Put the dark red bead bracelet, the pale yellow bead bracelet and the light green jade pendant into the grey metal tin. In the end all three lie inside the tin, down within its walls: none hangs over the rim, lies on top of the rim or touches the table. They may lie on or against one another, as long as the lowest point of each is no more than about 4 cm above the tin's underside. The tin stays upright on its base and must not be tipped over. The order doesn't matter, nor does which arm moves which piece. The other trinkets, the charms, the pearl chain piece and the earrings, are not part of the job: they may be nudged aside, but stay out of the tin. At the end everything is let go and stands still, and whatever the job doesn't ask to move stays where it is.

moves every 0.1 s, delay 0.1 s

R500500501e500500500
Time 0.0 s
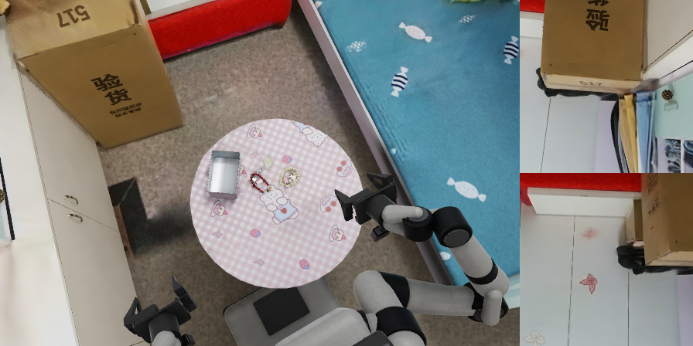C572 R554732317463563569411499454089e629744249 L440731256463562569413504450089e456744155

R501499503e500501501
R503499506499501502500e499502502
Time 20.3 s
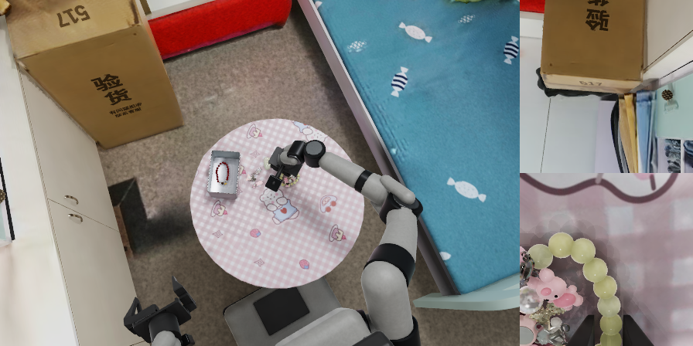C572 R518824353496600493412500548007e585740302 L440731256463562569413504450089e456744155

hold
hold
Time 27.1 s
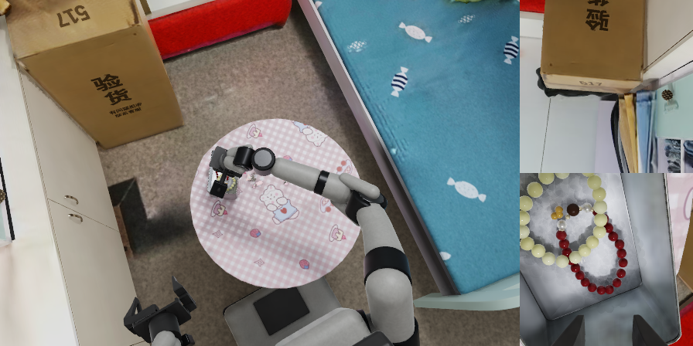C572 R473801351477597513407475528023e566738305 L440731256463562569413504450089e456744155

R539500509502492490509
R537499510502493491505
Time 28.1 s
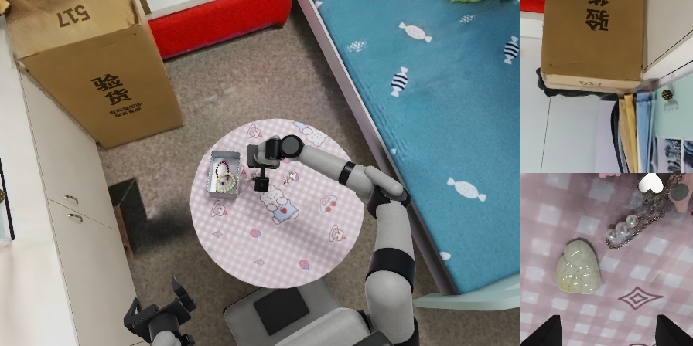C572 R502809358498599516400497505044e575732305 L440731256463562569413504450089e456744155

R510502504501498498500
R505503502
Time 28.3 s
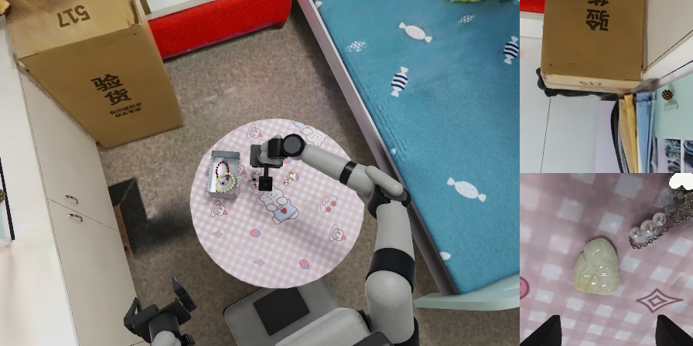C572 R504810359499599517400499504044e576732305 L440731256463562569413504450089e456744155

R504506502
R503507502
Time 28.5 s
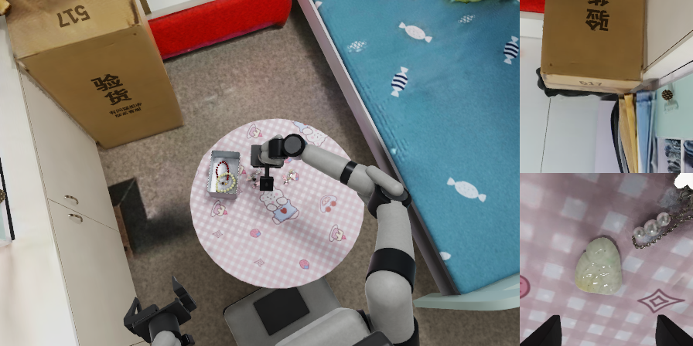C572 R505811360500598518400499503044e576732305 L440731256463562569413504450089e456744155

R501507501
R500508500
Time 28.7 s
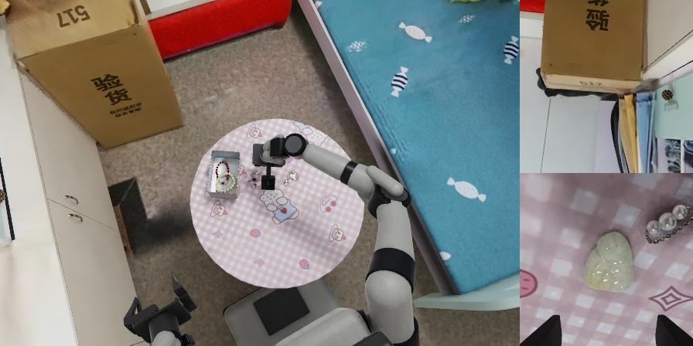C572 R505813361500598518400500504044e575733305 L440731256463562569413504450089e456744155

R499508499
R499505499
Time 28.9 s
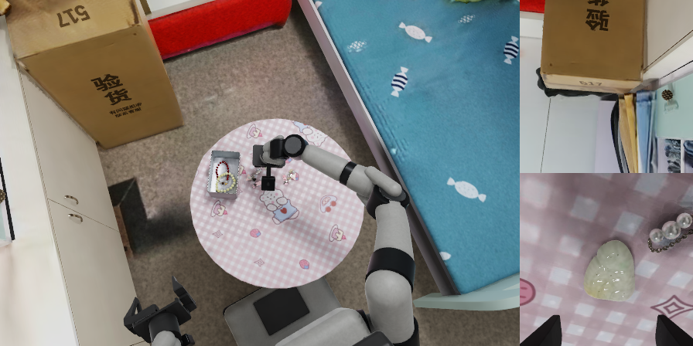C572 R506814361501598518400500503044e575734305 L440731256463562569413504450089e456744155

R499501500
hold
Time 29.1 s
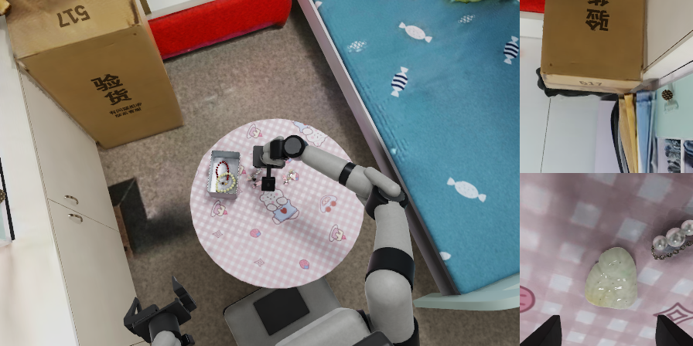C572 R505815360501598518400500503044e575734305 L440731256463562569413504450089e456744155

hold
R499498500
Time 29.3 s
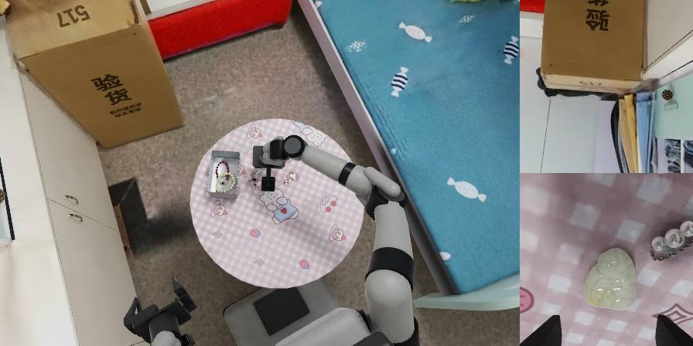C572 R505815360501598518400500503044e574734305 L440731256463562569413504450089e456744155

R499498500
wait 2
R499505501
R500511502
R500515502
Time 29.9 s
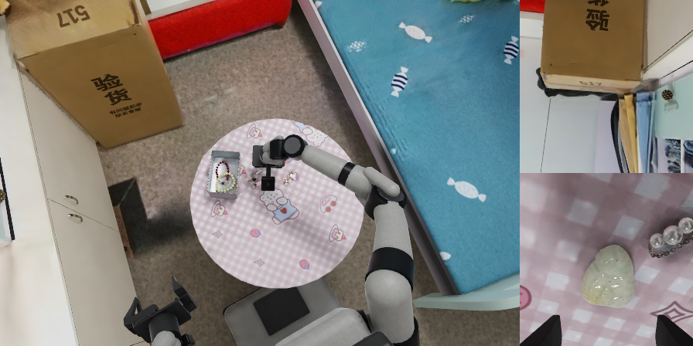C572 R505816362500598518400500503044e573735305 L440731256463562569413504450089e456744155

R501516500
R500513500
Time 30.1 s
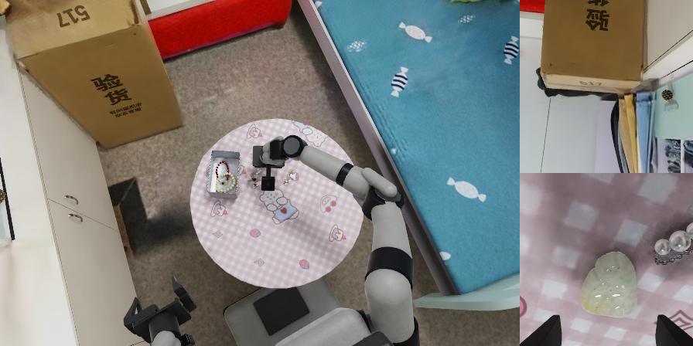C572 R506819362501598518400500503044e572736305 L440731256463562569413504450089e456744155

R499510500
R499509500
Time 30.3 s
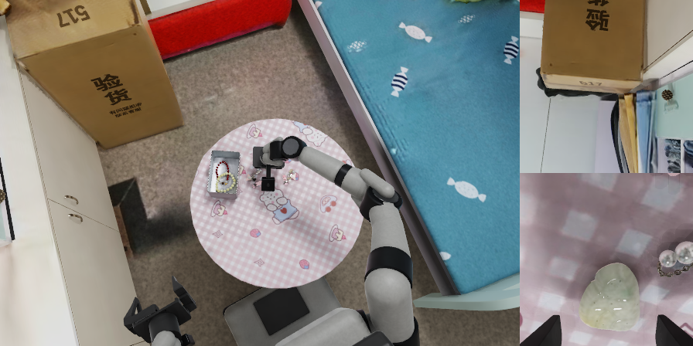C572 R505820362500598518400500503044e571737305 L440731256463562569413504450089e456744155

R500508500
R500506500
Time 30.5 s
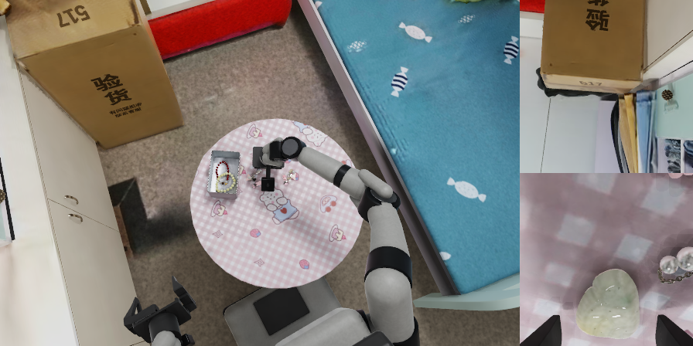C572 R505822362500598518400500503044e571738305 L440731256463562569413504450089e456744155

R500505500
R500504500
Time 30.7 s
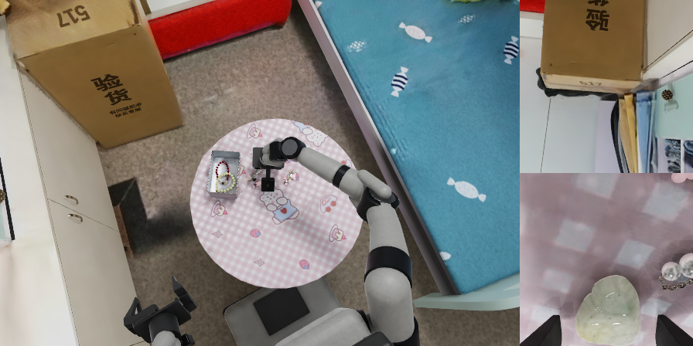C572 R505822362500598518400500503044e570738305 L440731256463562569413504450089e456744155

R500503499
R501503499500500500479
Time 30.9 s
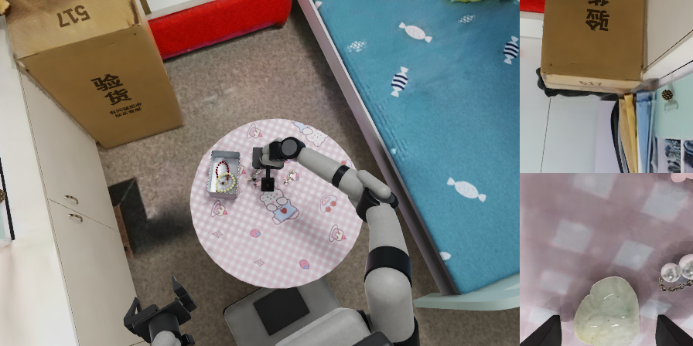C572 R505823362500598518400500503044e570738305 L440731256463562569413504450089e456744155

R501502500500500500479
R501502500500500500489
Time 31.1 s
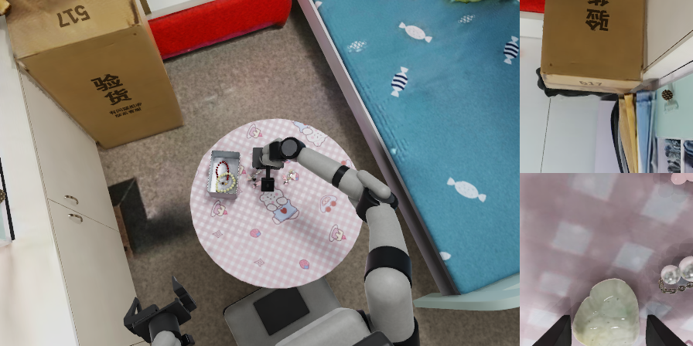C572 R505823362500598518400500503030e570738305 L440731256463562569413504450089e456744155

R501502499500500499494
R501501499500500499494
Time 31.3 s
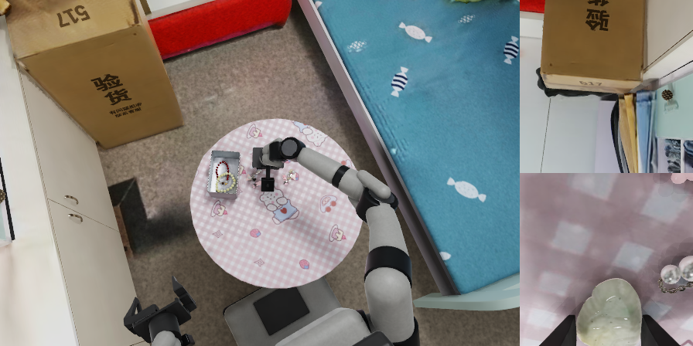C572 R505823362500598518400500503030e570738305 L440731256463562569413504450089e456744155

R501501499500500500494
R501494500500501500504
R501486500
R500476500
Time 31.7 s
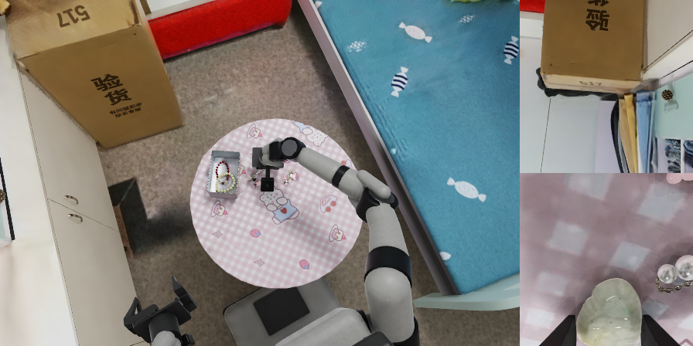C572 R504821361499599517400499503030e571737305 L440731256463562569413504450089e456744155

R503471502
R503469504
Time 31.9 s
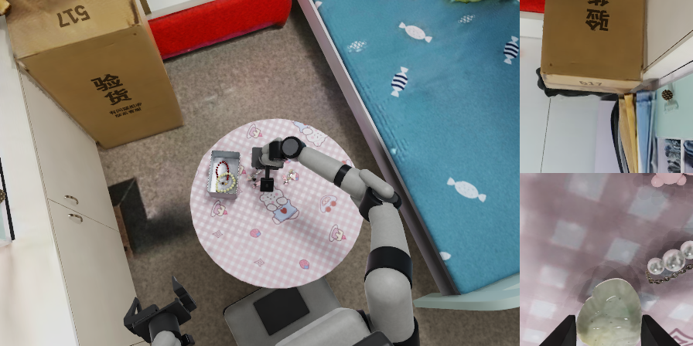C572 R504815361499599517400498503030e573735305 L440731256463562569413504450089e456744155

R504472504
R504485502
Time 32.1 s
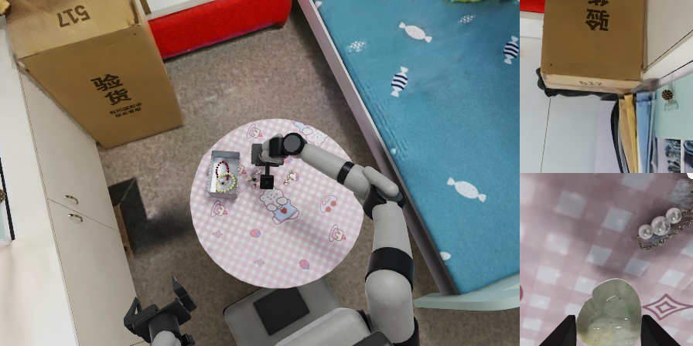C572 R504811362499598518400498503030e574733306 L440731256463562569413504450089e456744155

R503494501
R503498500
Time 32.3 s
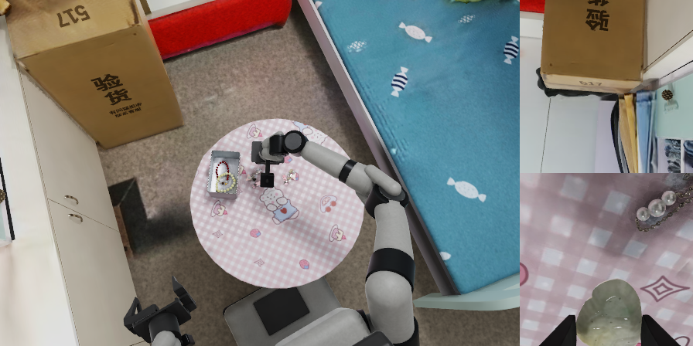C572 R504810362499598518400498503030e574732306 L440731256463562569413504450089e456744155

R503499500
R503499500
R503499500
R502499500
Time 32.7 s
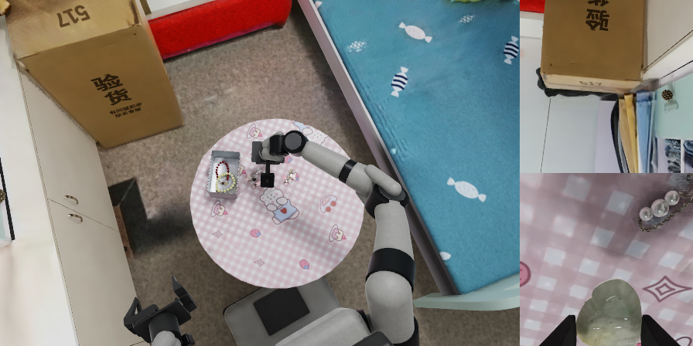C572 R505810362500598518400499504030e574732306 L440731256463562569413504450089e456744155

hold
hold
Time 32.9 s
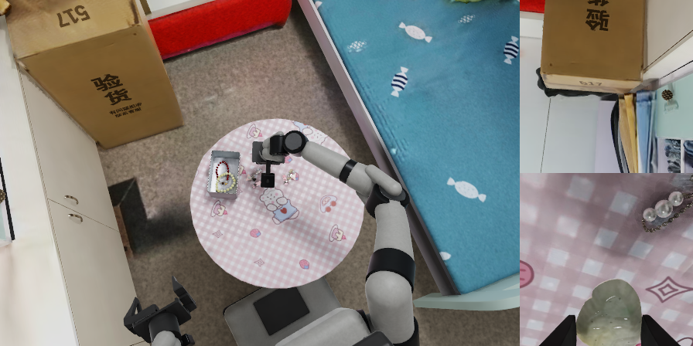C572 R505810362500598518400499504030e575732306 L440731256463562569413504450089e456744155

hold
R492492496
R484485493499501501500
R472484489499500503500
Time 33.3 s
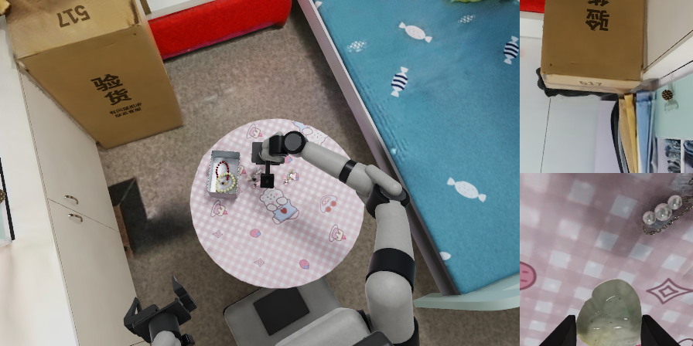C572 R503808360501599517400500505030e574732306 L440731256463562569413504450089e456744155

R466488488499501503500
R461492483498500503500
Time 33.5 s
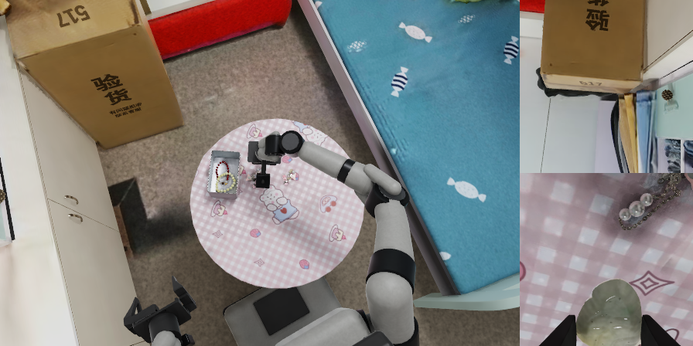C572 R499806359500599517400499507030e572732306 L440731256463562569413504450089e456744155

R460492482498500504500
R462492483499500504500
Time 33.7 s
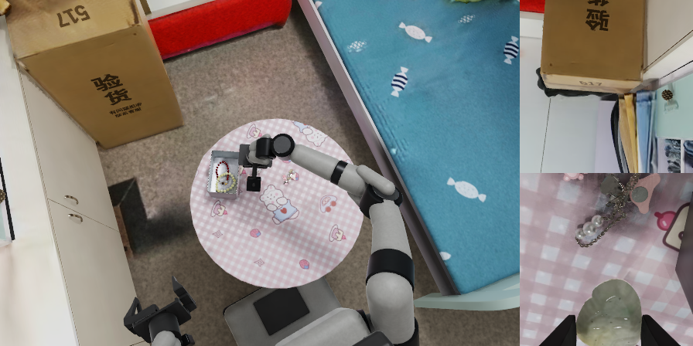C572 R491805356498599515400497507030e569733306 L440731256463562569413504450089e456744155

R463492484499500503500
R462493482498500503500
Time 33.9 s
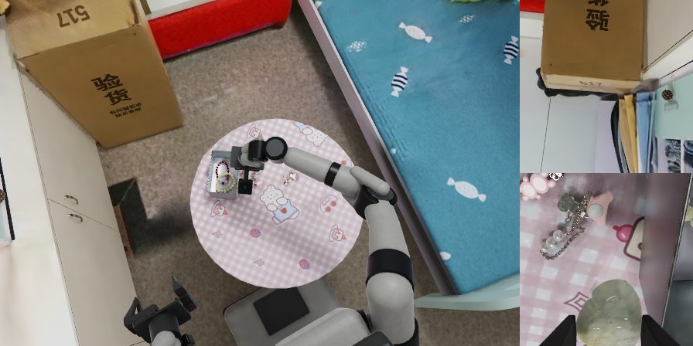C572 R485803353496599514400495508030e566733306 L440731256463562569413504450089e456744155

R461493482498501504500
R464495484498502504500
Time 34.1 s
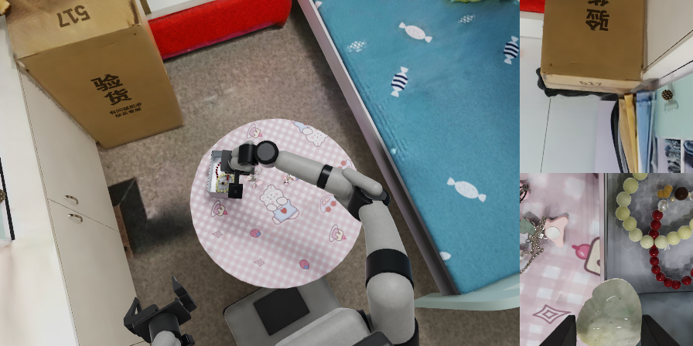C572 R477802349493599513401492508030e562734305 L440731256463562569413504450089e456744155

R471510488
R478521491
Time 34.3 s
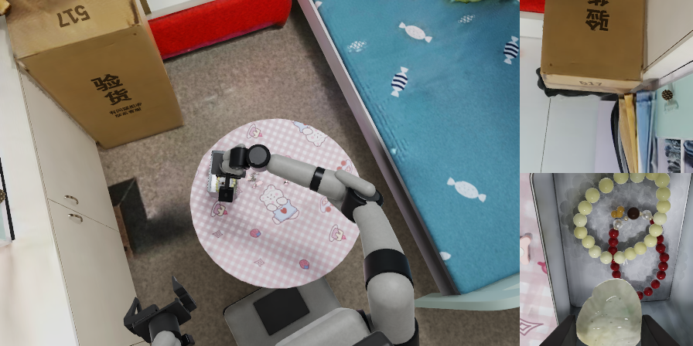C572 R471802346492599513401491509030e558736305 L440731256463562569413504450089e456744155

R483524492499501502500
R486517493499501503500
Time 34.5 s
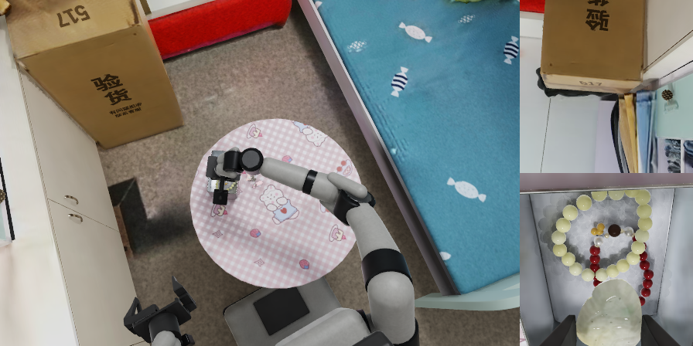C572 R469806345492599512401491510030e555737304 L440731256463562569413504450089e456744155

R491514496
R494514499
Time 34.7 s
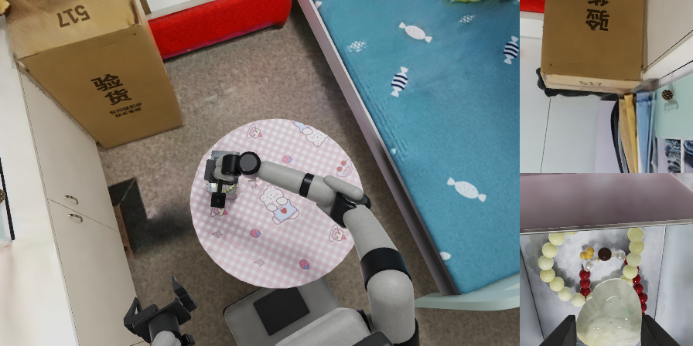C572 R467809345491599512401490510030e553739303 L440731256463562569413504450089e456744155

R496514500
R497513499
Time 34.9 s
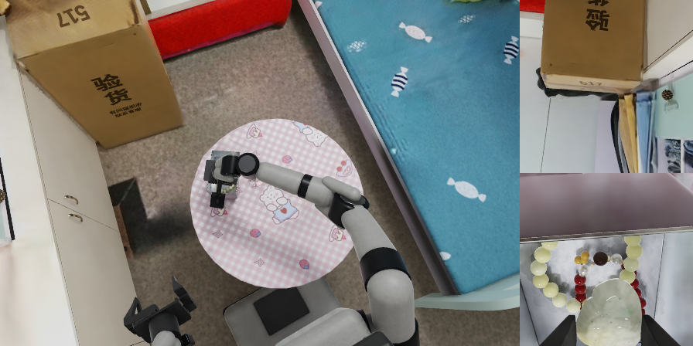C572 R467812345492599512401490511030e552740302 L440731256463562569413504450089e456744155

R496510498
R495508499
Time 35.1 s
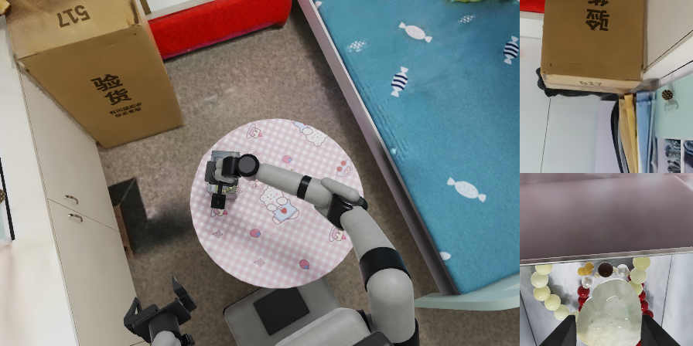C572 R467814345492599512401490511030e552740302 L440731256463562569413504450089e456744155

R495508499
R496509498
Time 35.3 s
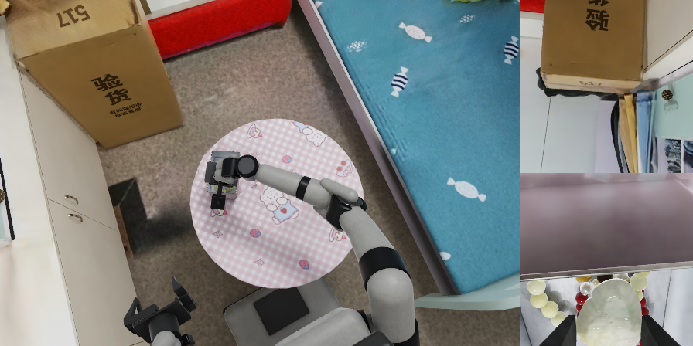C572 R467815345492599512401491510030e551741302 L440731256463562569413504450089e456744155

R496507498
R496504499500499501514
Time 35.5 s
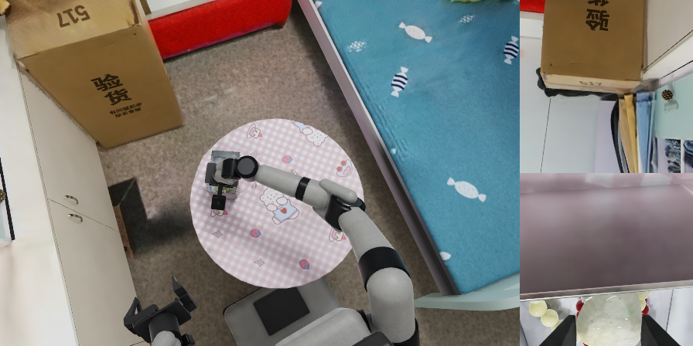C572 R467816344492599512401491511030e551741302 L440731256463562569413504450089e456744155

R496502499500499501509
R496501499500499502505
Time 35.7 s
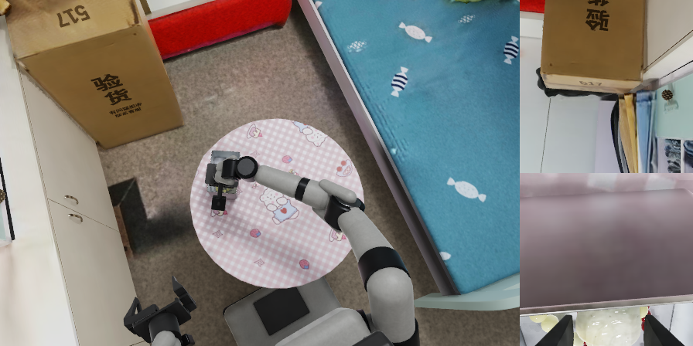C572 R467817344492599512401491510039e550741302 L440731256463562569413504450089e456744155

R496501500
R497501500
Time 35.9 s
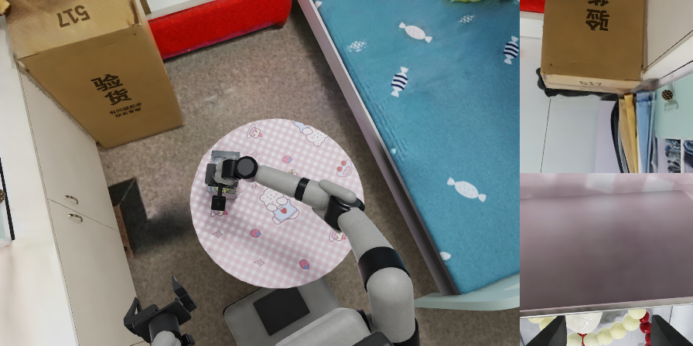C572 R467817344491599512401490509039e550741301 L440731256463562569413504450089e456744155

hold
hold
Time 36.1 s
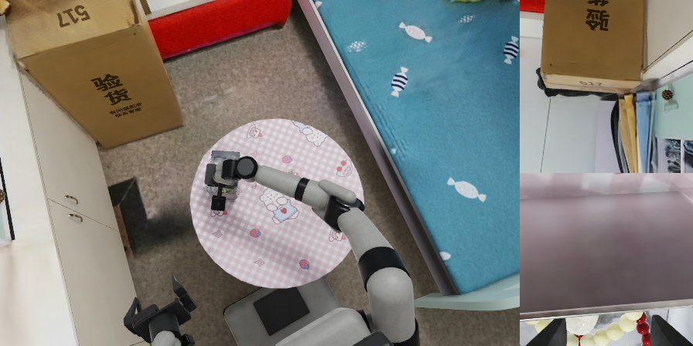C572 R467817344491599512401490509039e550741301 L440731256463562569413504450089e456744155

hold
hold
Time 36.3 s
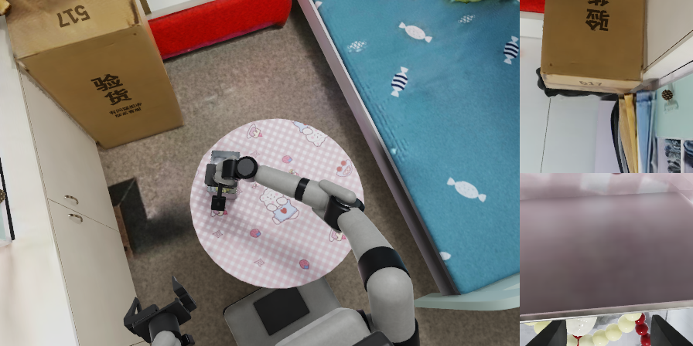C572 R466817344491599512401489509039e550742301 L440731256463562569413504450089e456744155

R499487500
R500475499
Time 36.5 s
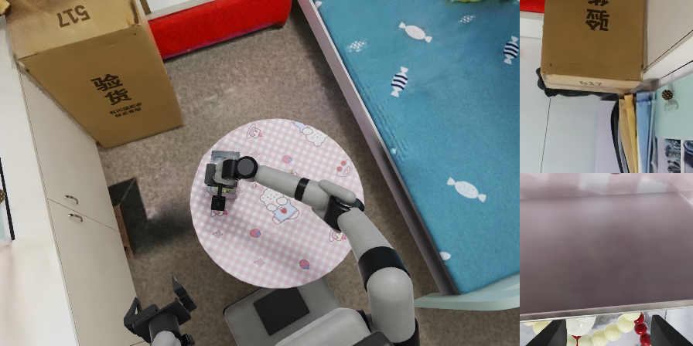C572 R466817344490599512401489509039e551741302 L440731256463562569413504450089e456744155

R510462500501503500508
R524454507503507500508
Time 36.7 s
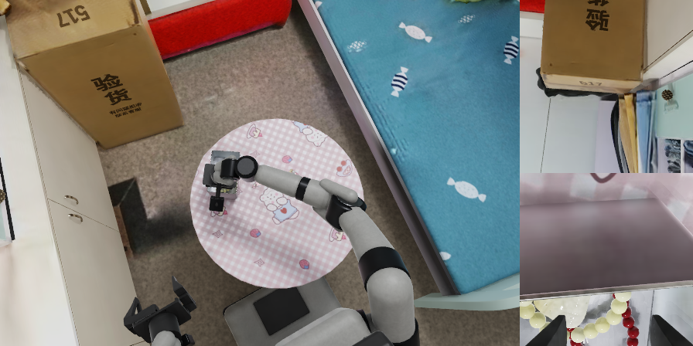C572 R465809343488599511401487511041e554740303 L440731256463562569413504450089e456744155

R538456509502510500516
R544461510502511500513
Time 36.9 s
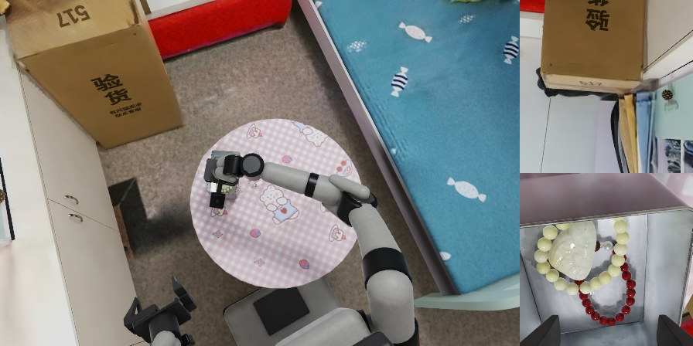C572 R470799344486598514403484517050e562736305 L440731256463562569413504450089e456744155

R545462509503511499519
R544461506502511500513
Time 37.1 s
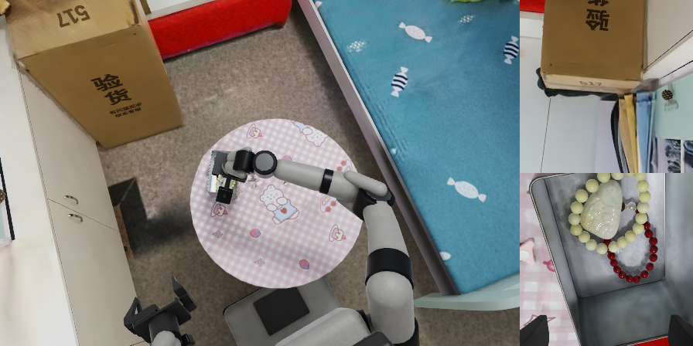C572 R478791346487598517405483524061e571732306 L440731256463562569413504450089e456744155

R542460505502510500517
R543460506502510500512e538464496
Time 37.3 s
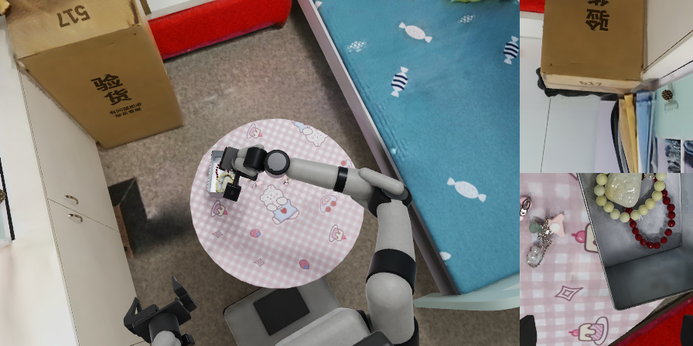C572 R486784346486597518406481530072e579727305 L440731256463562569413504450089e456744155

R542461508503511501519e536463493
R541462508504511501513
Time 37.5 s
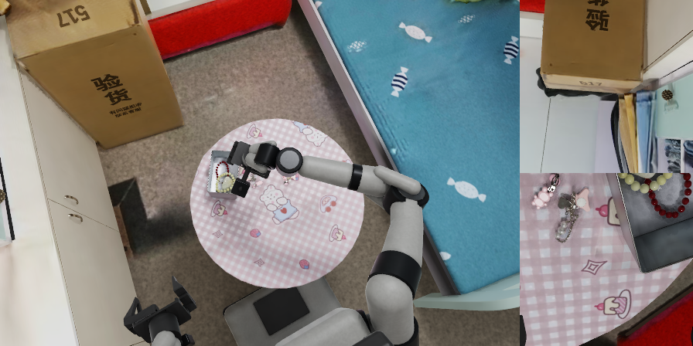C572 R494775348487597521409480537083e586721304 L440731256463562569413504450089e456744155

R525480503501507501507
R511495501
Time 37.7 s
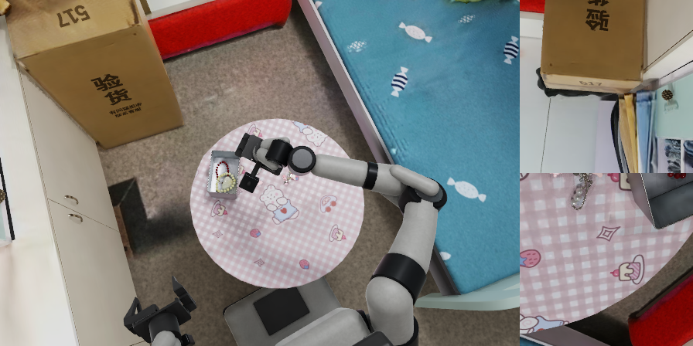C572 R500770349488596523411479541089e590717303 L440731256463562569413504450089e456744155

R502500499
hold
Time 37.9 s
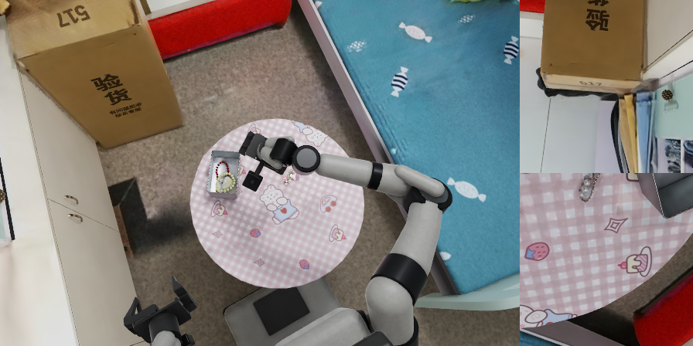C572 R500770349488596523412479542089e592716303 L440731256463562569413504450089e456744155

hold
hold
hold
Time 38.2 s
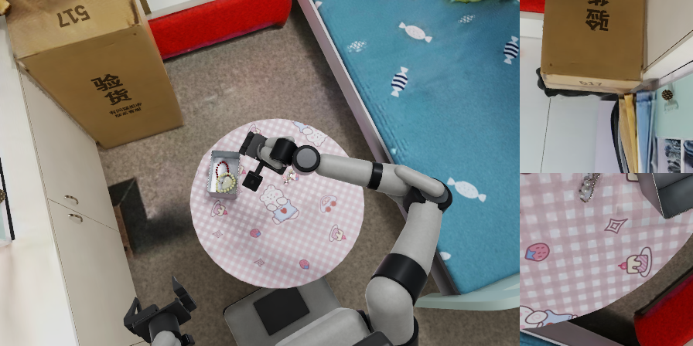C572 R500770349488597523412479542089e592716303 L440731256463562569413504450089e456744155

hold
hold
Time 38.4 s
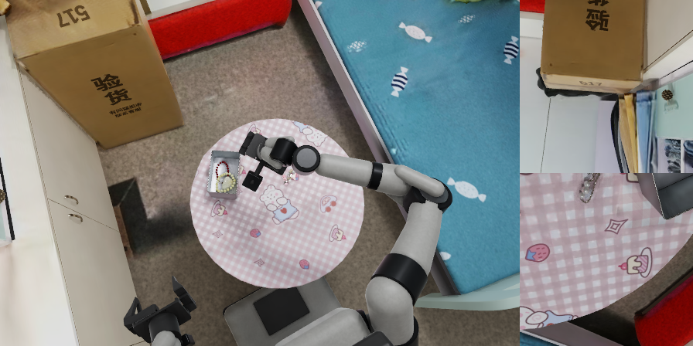C572 R500770349488597523412479542089e592716303 L440731256463562569413504450089e456744155

hold
hold
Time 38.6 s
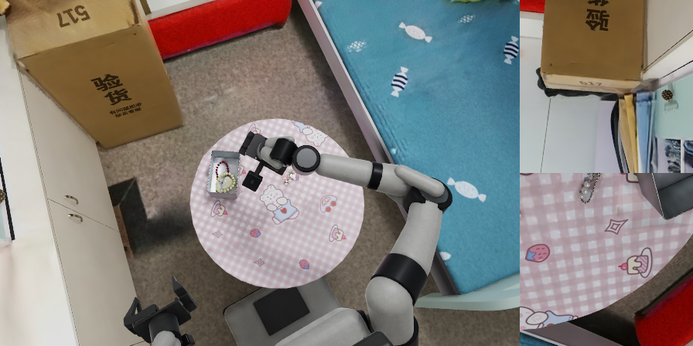C572 R500770349488597523412479542089e592716303 L440731256463562569413504450089e456744155

hold
hold
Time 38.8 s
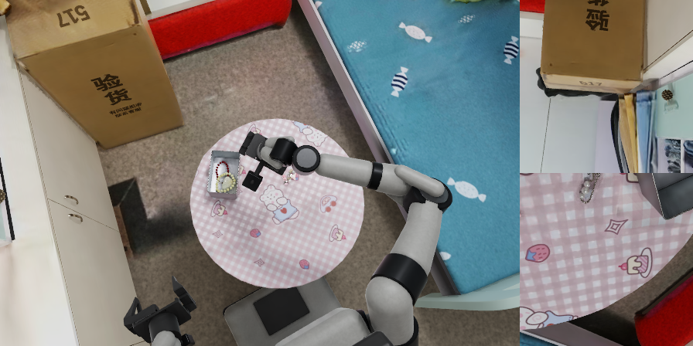C572 R500770349488597523412479542089e592716303 L440731256463562569413504450089e456744155

hold
hold
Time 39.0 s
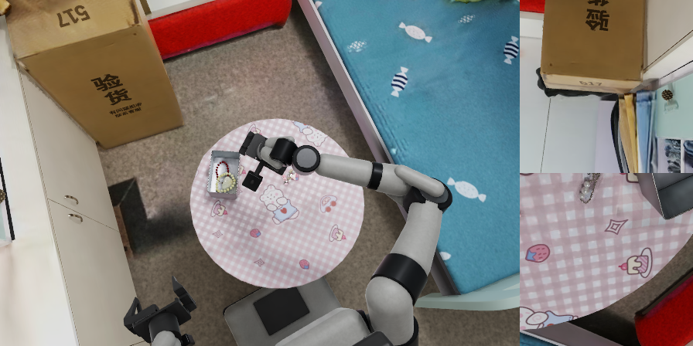C572 R500770349488597523412479542089e592716303 L440731256463562569413504450089e456744155

done
